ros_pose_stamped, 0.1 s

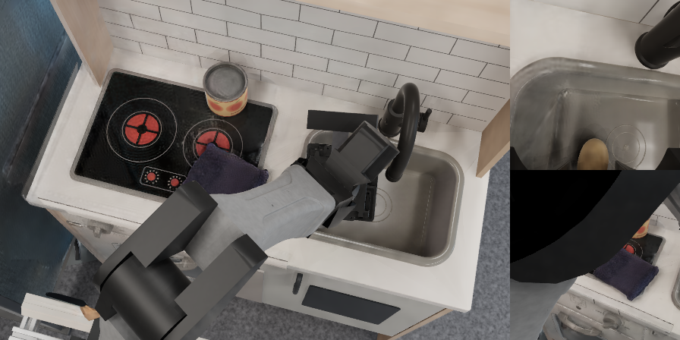R 374 -237 -40, 48 -13 -86, 8 -98 19, 50. Camera 61 -181 874, 34 9 -94, 25 -97 0
pose: {position: {x: 0.3736, y: -0.2371, z: -0.0403}, orientation: {x: 0.964, y: 0.060, z: 0.246, w: 0.084}}
gripper: {position: 0.0496}

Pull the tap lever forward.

pose: {position: {x: 0.3569, y: -0.2218, z: 0.0125}, orientation: {x: 0.962, y: 0.052, z: 0.252, w: 0.089}}
gripper: {position: 0.0491}
